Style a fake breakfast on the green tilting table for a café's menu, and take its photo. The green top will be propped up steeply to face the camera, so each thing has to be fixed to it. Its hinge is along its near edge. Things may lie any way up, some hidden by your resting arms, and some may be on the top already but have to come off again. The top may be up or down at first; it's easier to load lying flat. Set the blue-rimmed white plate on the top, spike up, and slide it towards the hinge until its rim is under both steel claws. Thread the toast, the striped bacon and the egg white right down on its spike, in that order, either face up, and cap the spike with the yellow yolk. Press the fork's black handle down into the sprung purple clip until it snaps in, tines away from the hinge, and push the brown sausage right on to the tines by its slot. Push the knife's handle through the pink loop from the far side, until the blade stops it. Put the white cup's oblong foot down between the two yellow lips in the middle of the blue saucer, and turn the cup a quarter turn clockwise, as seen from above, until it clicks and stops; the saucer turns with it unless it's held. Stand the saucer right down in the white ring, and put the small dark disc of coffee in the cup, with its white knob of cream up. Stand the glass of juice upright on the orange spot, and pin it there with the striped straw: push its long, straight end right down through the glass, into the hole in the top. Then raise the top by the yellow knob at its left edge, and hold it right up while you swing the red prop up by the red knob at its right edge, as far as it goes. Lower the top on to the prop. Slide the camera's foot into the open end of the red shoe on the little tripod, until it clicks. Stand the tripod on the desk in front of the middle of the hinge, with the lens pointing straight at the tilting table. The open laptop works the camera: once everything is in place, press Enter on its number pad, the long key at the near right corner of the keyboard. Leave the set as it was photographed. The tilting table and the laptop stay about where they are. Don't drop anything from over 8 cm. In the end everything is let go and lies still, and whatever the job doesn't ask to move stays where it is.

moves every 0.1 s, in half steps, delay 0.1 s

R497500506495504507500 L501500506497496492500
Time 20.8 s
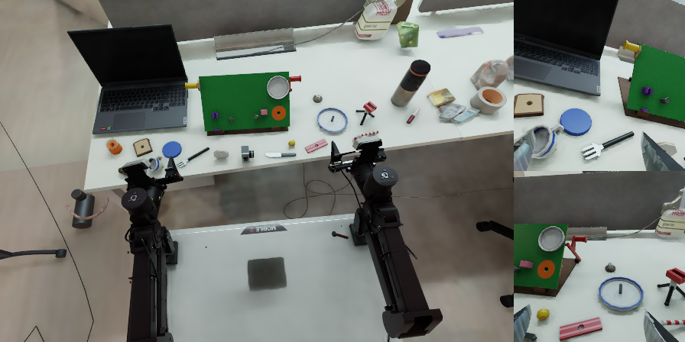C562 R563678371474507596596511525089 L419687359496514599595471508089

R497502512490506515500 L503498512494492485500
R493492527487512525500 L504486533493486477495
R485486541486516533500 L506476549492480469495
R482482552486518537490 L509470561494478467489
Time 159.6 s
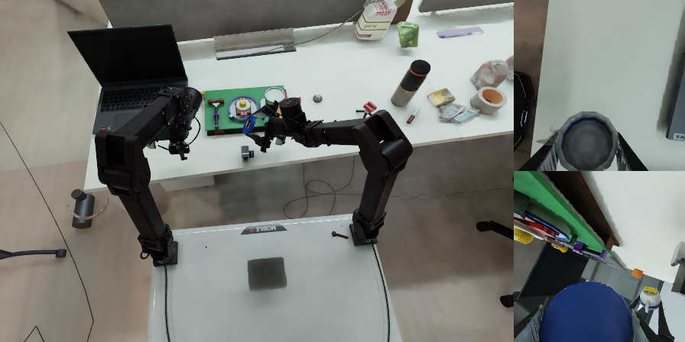C562 R493696401422546544469533411070 L432701376461591510476480595046

R502512500 L570476538521532494490
R502514500 L570476538523532495490
R502510500 L570474538523532493490
R502506500 L572472541523532493490
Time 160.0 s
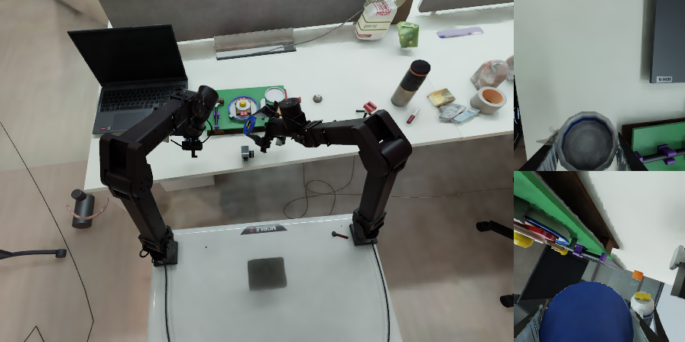C562 R493697401423547544469532411070 L444699382468591527495470595046

L572472539521534494490
L574472539523534493490
L562472535521528492490
L551476528517522494490
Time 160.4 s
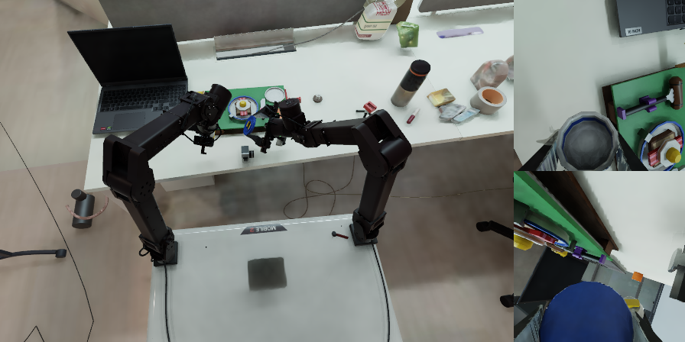C562 R494698401423547544469532411070 L456696388477588542513460591046

L540480521513516493490
L536482520513514493490
L532482520511512493490
L532482518511512493490
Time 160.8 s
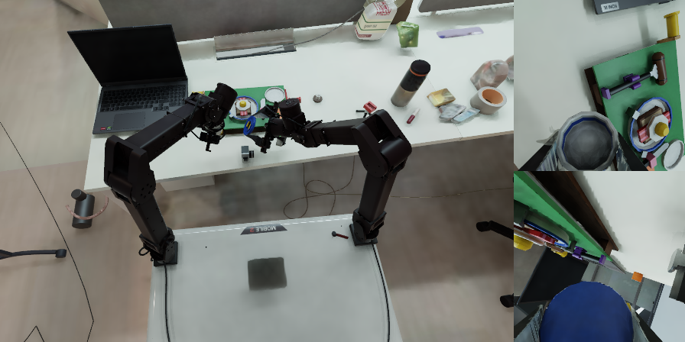C562 R494698401424547544469532411070 L461695390482586548520455587046

L534484516511514493490
L536482518513514493490
L534484516511514493490
L534484516511514493490
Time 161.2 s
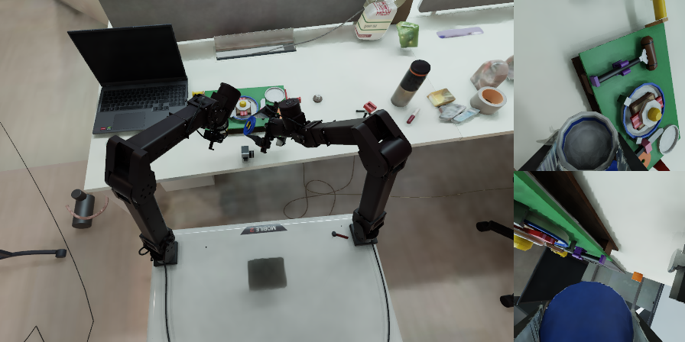C562 R494698401424547544469532411070 L465694392487584552526452584046

L534484516511514493490
L536484516513514493490
L536486516513514493490
L537486514513514493490
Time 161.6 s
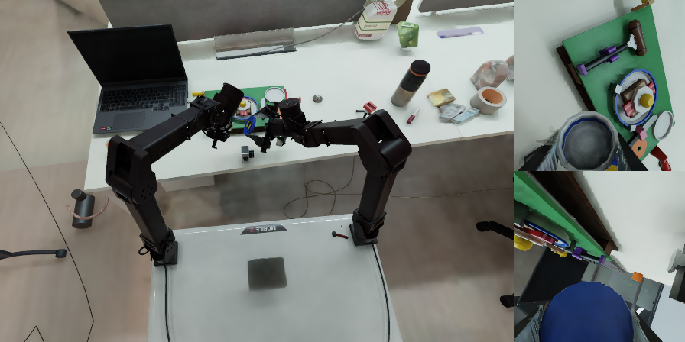C562 R494698401424547544469532411070 L469694394492582557532448579046

L537486514513514493490
L537486514511514493490
L527484513509510493490
L525488511509510493490
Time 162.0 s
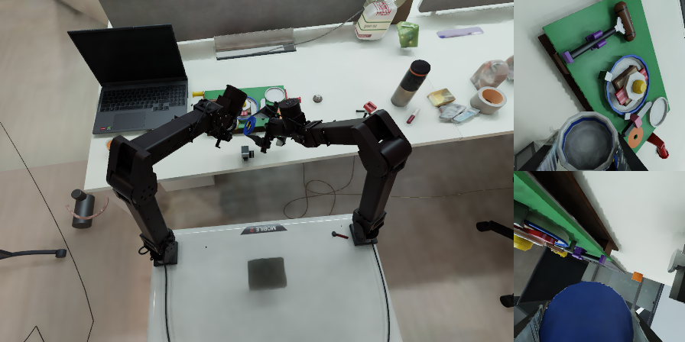C562 R494698401424547544469532411070 L474694395497580560537445575046

L527490511509510495490
L529488509509510493490
L529490509511510493490
L527492509511510493490
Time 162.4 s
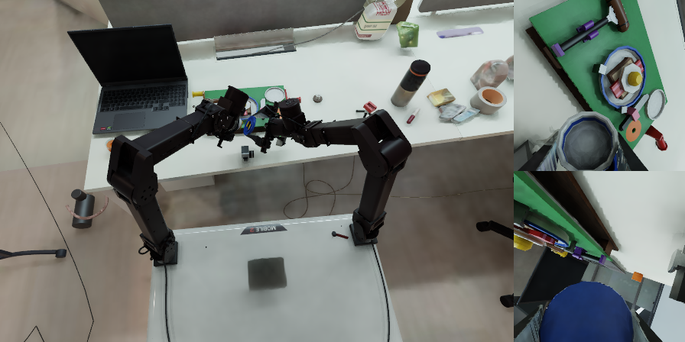C562 R494698401424547544469532411070 L476695396500579562540443572046

L527490509511510493490
L523484511509506493490
L517482508507504495490
L513482508507502495490
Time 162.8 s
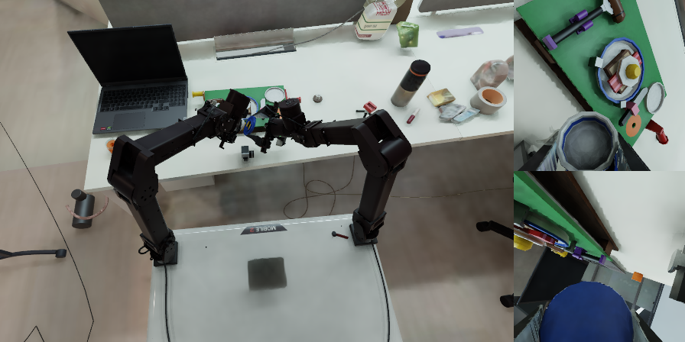C562 R494698401424547544469532411070 L478696396503578563542442570046

L513484510507502495490
L511484509507502495490
L511484509505502495490
L509486507505502495490
L508490503
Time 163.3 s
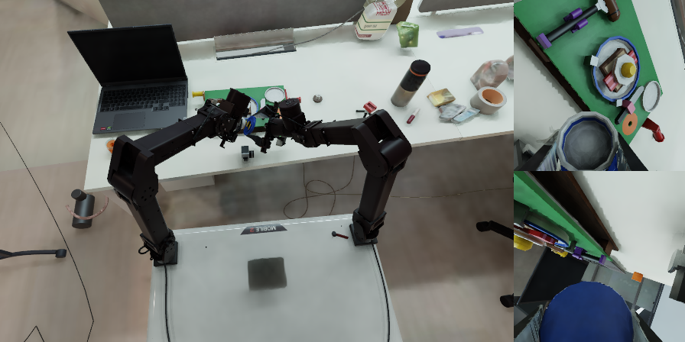C562 R494698401424547544469532411070 L479695397504576565542440568046

L504496500
hold
hold
hold
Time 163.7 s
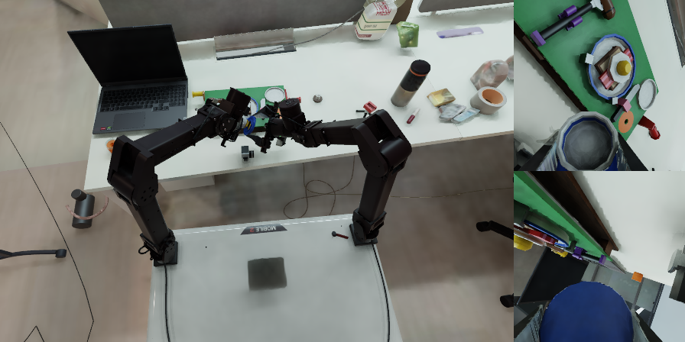C562 R494698401424547544469532411070 L480694397505576565541439568046

L502500498500500496490
L506500497499502494490
L510502497
L512506499
L510506499
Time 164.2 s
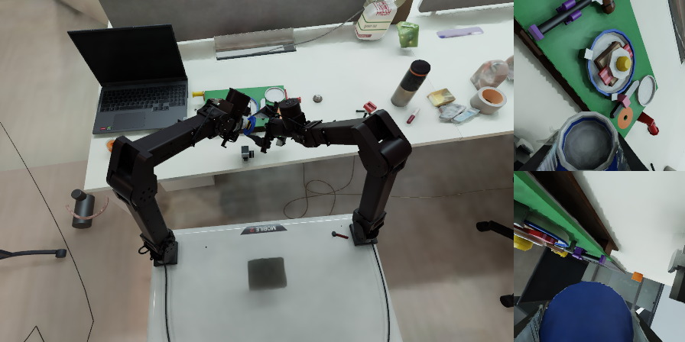C562 R494698401424547544469532411070 L481694397508576565541438567046

L512510499
L512512499
L512512499
L510506501
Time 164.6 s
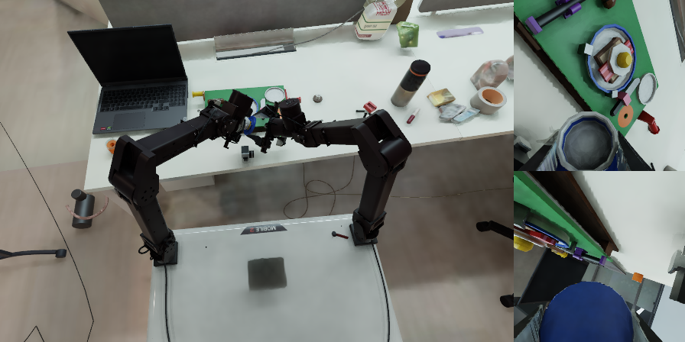C562 R494698401424548544469532411070 L483695397508576565541438567046

L506504501
L502502502
hold
L502502502
L502502502
hold
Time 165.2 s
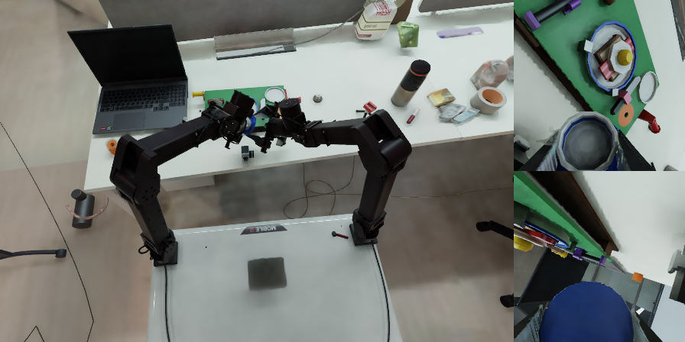C562 R494698401424548544469532411070 L483696397508576565541438567046

hold
R498500498488492503490 L502500500514508498490
R498500498475484503490 L502500500527516497490
R497498494468478502490 L504496500532522498490
R499496494468478502490 L506494503534524498490
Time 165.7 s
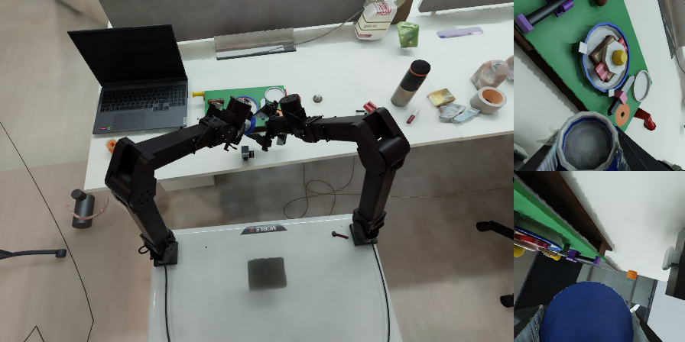C562 R493699401420552531476520405070 L483696398513566574543429556046

R501500494468478502490 L508494501534526500490
R501500492466476502490 L508494499534526500490
R501498490466476502490 L508494499534526498490
R503498490465476504490 L510494497534526498490
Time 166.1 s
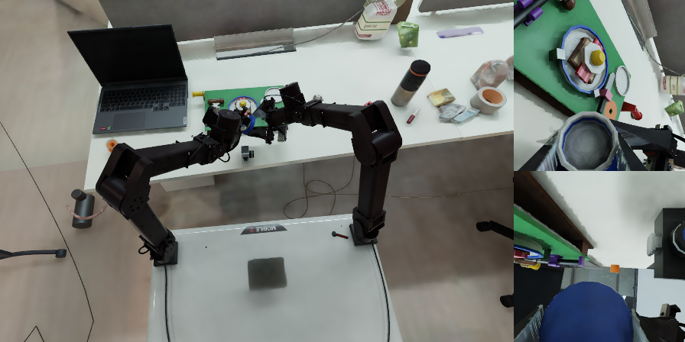C562 R492699401417555509489499401070 L483697399524549584548419533046

R503496488465476504490 L508494497534528500490
R503496488463476504490 L510494497534528500490
R504498486464476502490 L510494497534528498490
R504498482461476504490 L511496495534528498490
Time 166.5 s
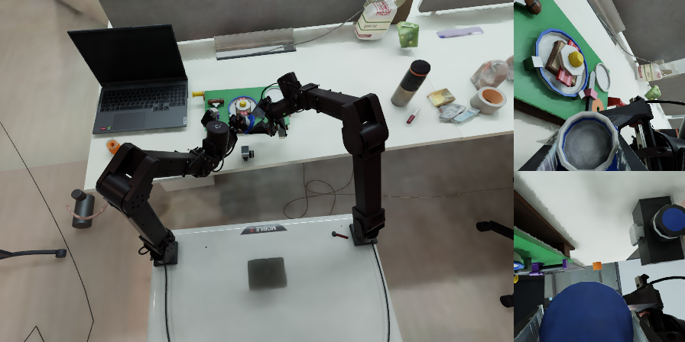C562 R491700401417553486503479402070 L482696401536530588550414509046

R506496483471484503490 L511494493526522499490
R506494483479490504490 L513492493518516500490
R503492488488494503490 L509490495510510501490
R503494488492496503490 L507494495506508501490
